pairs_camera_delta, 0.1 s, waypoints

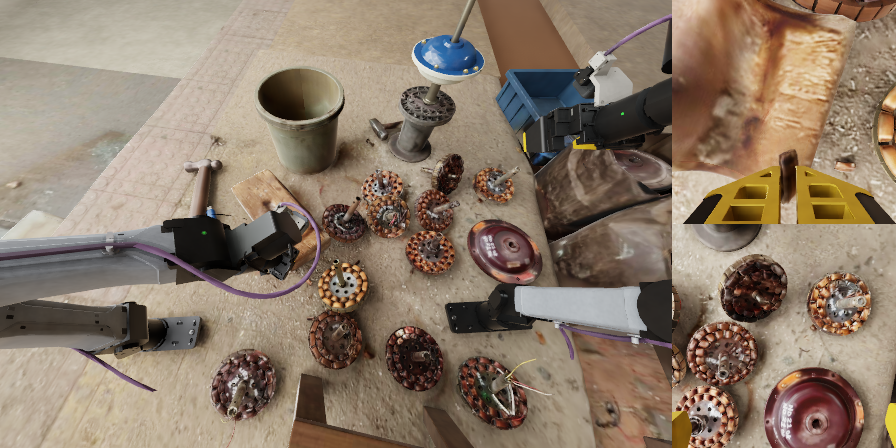R 415 -153 430, -4 0 100, 100 -5 4, 93. L -110 65 537, 26 7 96, 83 49 -26, 3. Camera 617, 3 -45 -89

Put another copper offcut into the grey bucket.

R: position x=+0 y=+0 z=+0 | L: position x=-2 y=-82 z=-36 rotation rx=+9.5 ry=+3.1 rz=-1.3 grip=-3
